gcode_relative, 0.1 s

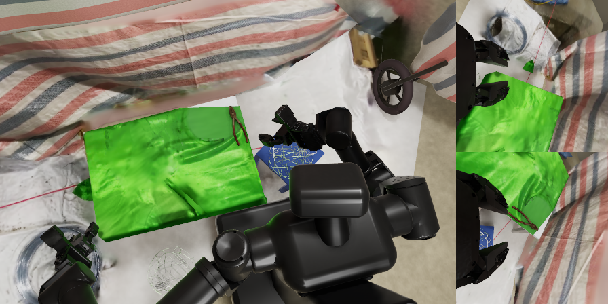R 406 -18 113, 52 40 -76, 59 -81 -3, 75. L 172 750 108, 49 21 -85, 41 -91 1, 40. Camera 78 220 1216, 23 -6 -97, -24 -97 0

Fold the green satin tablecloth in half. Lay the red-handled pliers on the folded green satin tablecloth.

T1 G91 G1 X10.7 Y16.2 Z-0.9 A-0.8 B0.9 C-0.6 S75.0
T2 G91 G1 X26.7 Y-1.3 Z-6.3 A-0.2 B-0.6 C-4.7 S39.9
